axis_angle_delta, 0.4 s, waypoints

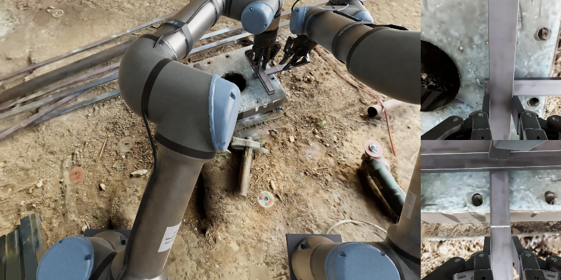R 713 -278 88, -19 46 -87, 92 38 0, 25. L 668 -171 120, -16 -6 -99, 39 -92 0, 25. Camera 56 11 831, 40 0 -92, 2 -100 1

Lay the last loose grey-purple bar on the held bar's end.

right position: 0.0 0.0 0.0; rotation: 0.58 0.14 0.80 0.3; gripper: 0.0
left position: 0.0 -0.2 -0.4; rotation: 0.34 0.57 -0.75 0.5; gripper: 0.0
